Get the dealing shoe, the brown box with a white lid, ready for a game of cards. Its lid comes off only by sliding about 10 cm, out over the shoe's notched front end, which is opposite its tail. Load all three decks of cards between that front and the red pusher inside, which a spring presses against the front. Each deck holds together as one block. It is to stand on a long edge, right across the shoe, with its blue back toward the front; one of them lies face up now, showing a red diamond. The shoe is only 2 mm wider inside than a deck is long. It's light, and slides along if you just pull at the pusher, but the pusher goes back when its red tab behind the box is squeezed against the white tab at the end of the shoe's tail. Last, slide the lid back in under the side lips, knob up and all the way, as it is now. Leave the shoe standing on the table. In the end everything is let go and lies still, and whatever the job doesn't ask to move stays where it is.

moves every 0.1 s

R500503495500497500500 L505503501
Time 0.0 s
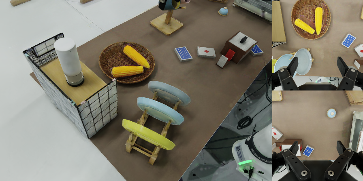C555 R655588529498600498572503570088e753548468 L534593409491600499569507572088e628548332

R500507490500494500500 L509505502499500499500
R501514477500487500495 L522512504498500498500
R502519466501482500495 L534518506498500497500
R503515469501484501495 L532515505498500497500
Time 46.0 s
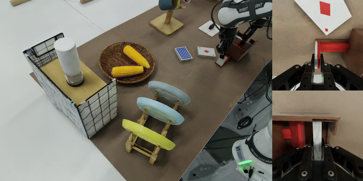C555 R662669461500600499572501570018e765544447 L624668429521595479573499569014e639549340

R499500503 L502502496
R499500503 L502502496
R499500503 L502502496
R499500503 L502502496
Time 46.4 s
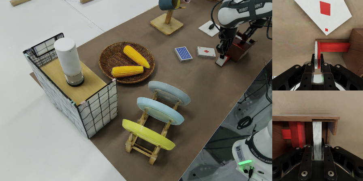C555 R662669461499600500572501569018e765544447 L624668429521595479573499569014e639549340

R499500503 L502502496
R500500502 L502502496
L502502496
L502502496
L502502496
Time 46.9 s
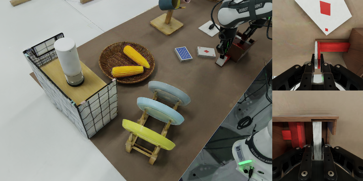C555 R662669461499600500573501568018e765544447 L624668429521595479572499569014e639549340

R500500501500499500517 L502502496
R500500501500499500517 L502502496
R500500501500500500517 L502502496
R501500499499500500510 L502502496
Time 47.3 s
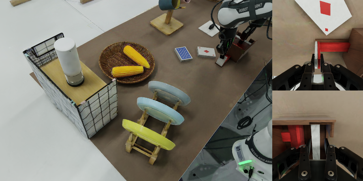C555 R661668463498600501573501568035e765544447 L624668429521595479572499569014e639549340

R502494494499499500500 L502502496
R502488493500497500500 L502502496
R502479493500496500500 L506503500
R502469493501495499500 L510503504
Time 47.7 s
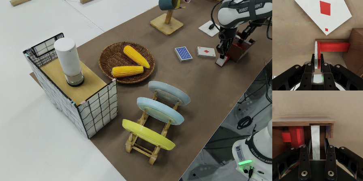C555 R661667463497600501573501568035e766544446 L624668429521595479572499569014e639549340

R502459492503493499500 L514503507499499500514
R503452491504491498500 L517503511499499500513
R501456488508485498500 L520504514499498500529
R499462485511481498500 L520504516499498500520
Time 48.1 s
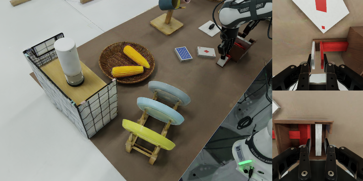C555 R659656463496600507568497574035e770544443 L627669429522595478573499568035e640549341

R496470482513478498500 L514503516499497500531
R495476480514476497500 L507501515500497501519
R494479480515476497500 L504500514500497501538
R494480481515476497500 L500497515500497501525
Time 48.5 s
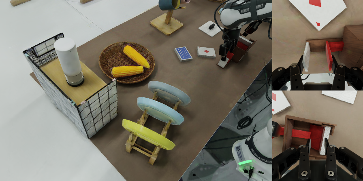C555 R655651459493597522551485585035e772545441 L630670430522595477573499568068e640549342

R493480482515476497500 L499490515501497502522
R493480483515476497500 L498482515502498502508
R492480484515476497500 L498470513503499502500
R492480484516476497500 L498461510503500503500
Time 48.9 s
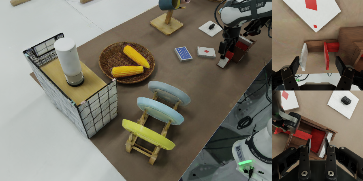C555 R651647455487593534531471591035e772545440 L630668432522595478573499568083e640549342

R492479484516476497505 L497452506503500503500
R491479483516476497505 L496447503504501504500
R491480484515477498506 L480455502507504506500
R491481484515478498500 L465464502510507508500
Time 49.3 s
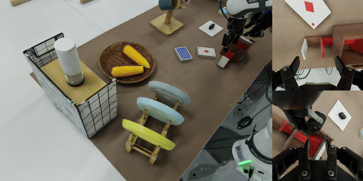C555 R648643452479587545511456589040e773545438 L629657434519597483575497566083e641548337

R494484487512482498500 L463476500509507508500
R494485488510484498500 L456489500511508508500
R494485489510484499500 L451499502512510509500
R493484488511484499500 L447505502514511510500
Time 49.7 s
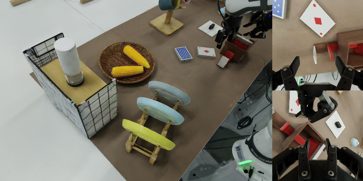C555 R645640449472582550497447585041e773545437 L618655435512599491580496560083e642547332

R493484487511483499500 L445506502514511510500
R494484486511483499500 L445505501515511510500
R494484487511483499500 L446504501515512510500
R494484488512483499500 L446503501515512510504
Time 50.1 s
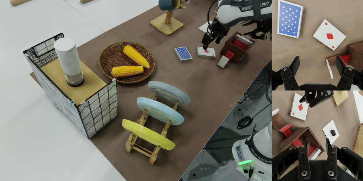C555 R641637447464577553485439578041e774545437 L603659436505600503586494551083e640546331

R495485488512483499500 L447503501514512511500
R496486488512483499500 L447503501514512511500
R496486488513483499500 L448505502515512511500
R497486489513484499500 L451507502514511510500
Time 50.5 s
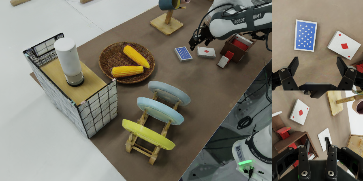C555 R638634444455571555474431568041e774546436 L588662436497599517591496540087e639546330

R498487489512485499500 L458508503513510509500
R500489492509488499500 L468506504510508506500
R500489492509488499505 L480509505508506505500
R499489492509488499505 L487510506507505505500
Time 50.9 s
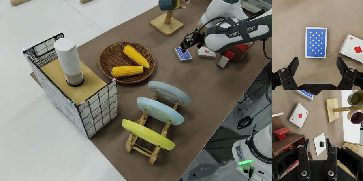C555 R636632442449566555467426559043e775546435 L580666436493596526594498533087e637547331

R499489492509488499505 L492511506507505505500
R500489493509489499500 L494510505506504504500
R501490494508491499500 L495507505505504503500
R501490493508491499500 L496502506504503503500
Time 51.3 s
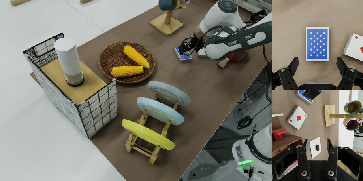C555 R634630440444563554462423551046e776546435 L579671436492595530596499530087e636547333

R500490493509490499500 L496498506504502502500
R500489492509489499500 L497495507503501502500
R499489493509489500500 L497494506503501502500
R501490495507492500500 L497494506
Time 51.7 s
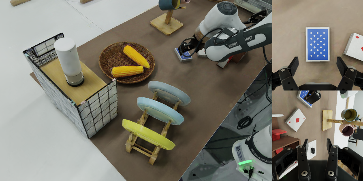C555 R633629438439560553458420542046e776546435 L578671436491595531596499529087e636547334

R503492497506495500500 L497494506
R504493498504497499500 L498495505
R504494499504498499500 L499497504
R504494499503498499500 L500498502
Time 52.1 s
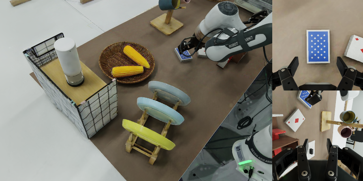C555 R633628438438559552456419540046e777546434 L578670437490594533596500528087e636547334

R504494499503498500500 L500498501
R504495499
R504496499
R503498500
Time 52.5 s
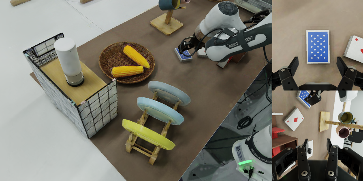C555 R633627437437557553456418536046e779546433 L578670437490594533596500528087e636547334

hold
hold
R499502500
R499502499
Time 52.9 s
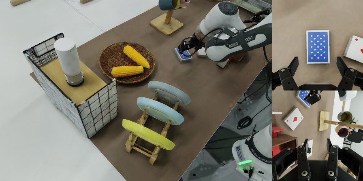C555 R634627438437557553456418536046e780547433 L578670437490594533596500528087e636547334

R499502499
R499501498
R499501499
hold
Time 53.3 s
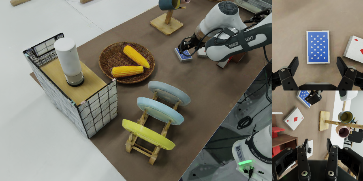C555 R634627438437557553456418537046e780547433 L578670437490594533596500528087e636547334

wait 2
L500507499
L501513499
L501524499
L500534499
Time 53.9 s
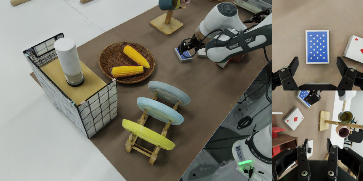C555 R634627438437557553456418537046e779547433 L578672437491594534596499528087e636548335

L499536499
L498534499
L498524500
L497515500
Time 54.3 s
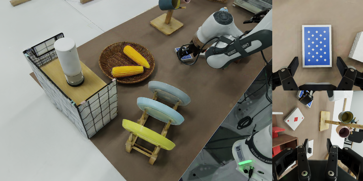C555 R634627438438557553456418537046e779547433 L579680437491594533596499528087e634549340

L497508501
L497504501
L497504501500499501460
L497504501500499501460
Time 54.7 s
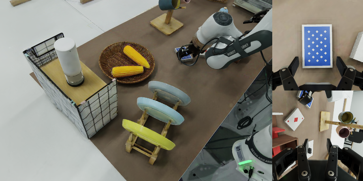C555 R634627438437558553456418537046e779546433 L578680437491594533596499528077e634550341

L498504501500499501460
L499504500500500500460
L499504500499500500460
L499504500499500500460
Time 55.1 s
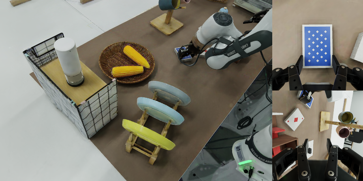C555 R634627437437558553456418537046e779546433 L578680437490594533596500529066e634550341

L499498500499501499460
L500491500
L502477500498506496490
L505462501498509494490
L513455502498515490490
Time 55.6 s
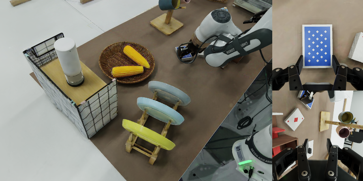C555 R634627437437558553456418537046e779546433 L579678438495595532597497524066e634549340

L521452501498519488490
L528454500497522486490
L533458500498522485490
L534461501498523485490
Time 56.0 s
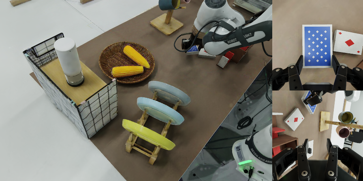C555 R633627438437558553456418537046e779546433 L586668439513595528599486505066e635548336

L534463502498523485490
L534463502498523484490
L533463502498523484490
L531464503498523484490
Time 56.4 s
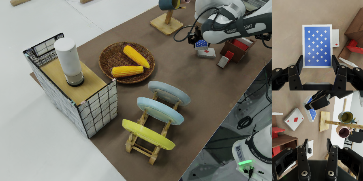C555 R633627438438558553456418537046e779546433 L596660440531593521594472483066e635548336

L530466504497523484490
L529467504497523484490
L529467505497522484490
L520474503498516488490
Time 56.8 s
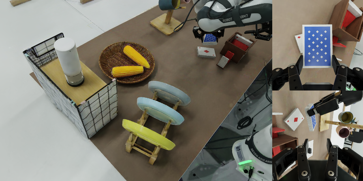C555 R633627438438558553456418537046e779546433 L605653441547588510584459465066e632550340

R497503502 L518475503498515489490
R495505504 L518476501498515489490
R493506505 L519475500497514489490
R493505505 L515477500498511492490
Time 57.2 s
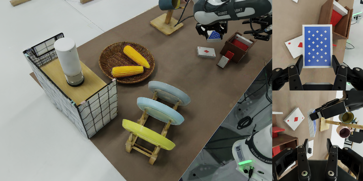C555 R633628438438558553455418537046e778546433 L610650442555583502575451456066e630551345

R491506505 L512479500498509493490
R490506505 L511480498498509494490
R489507505 L510480497498508494490
R489507504 L510480497498508494490
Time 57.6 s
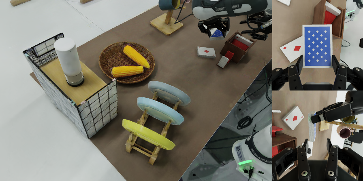C555 R631630441438558553454419536046e775546435 L612647443559581497569447451066e629553348

R489507503 L509480496499507494490
R489507501498501502500 L509480496499507494490
R490506500498501502500 L508481496499506494490
R492505498498501503500 L506483495498505496490
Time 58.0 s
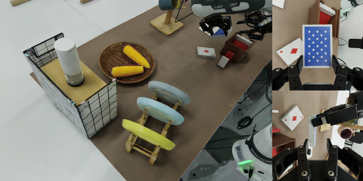C555 R629631442439559553454419536046e772546436 L614646444561579494565445448066e628554350

R494503498498501503500 L504485495498504497490
R496502497499501503500 L503486494499503497490
R497500497499501503500 L502486493499502498490
R497500497499501503500 L502486493499502498490
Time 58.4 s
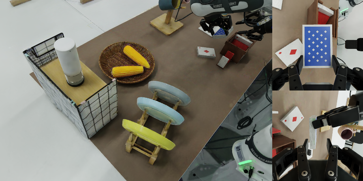C555 R629632442439559553454419536046e771545437 L615645444562578492563444447066e628554350

R497500497499501503500 L501487494
R498500498 L501490495
L501494496
L501497497
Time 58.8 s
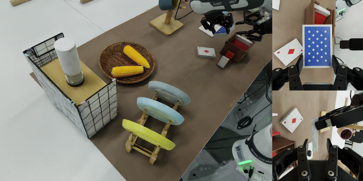C555 R628632442438558553456418537046e771546436 L615642443563577491562443446066e627554350

L501499498
L501500498
L501501498
L501501498
L501502498
L501502498
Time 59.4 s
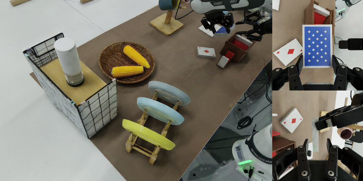C555 R628632442438558553456418537046e771546436 L615642443563577491562443446066e628554350

L500502498
hold
hold
hold
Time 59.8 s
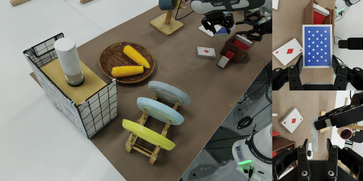C555 R628632442438558553456418537046e771546436 L615642442564577491562442446066e628554350

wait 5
R497504502
R494508505
R489515510
R485520513499501501500
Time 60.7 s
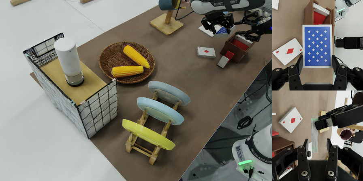C555 R627634444437557554456418536046e768545438 L615642442563577491562443446066e628554349

R484521512
R485519510
R489512505
R493506502
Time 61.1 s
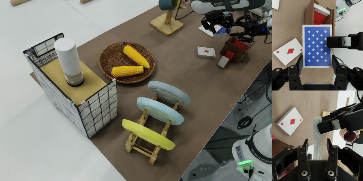C555 R623639447437558552456418537046e762545442 L615642443563577491562443446066e628554349

R496501500
R498499500
R500498501500502501460
R500498502501502501460
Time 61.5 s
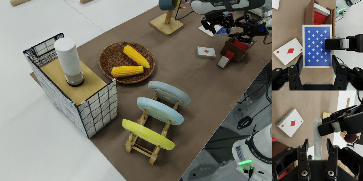C555 R623639446437558552456419538038e761545443 L615642443563577491562443446066e628554349

R500499502501502501460
R501499502501501501471
R500499501500501500483
R500499501500500500483
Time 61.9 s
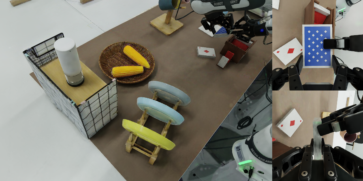C555 R623639447437558553457418538018e761545443 L615642443563577491562443446066e628554349

R500499501500500500483 L501500500500500499522
L501500500500500499522
L501500500500500499522
L501499500500500499515
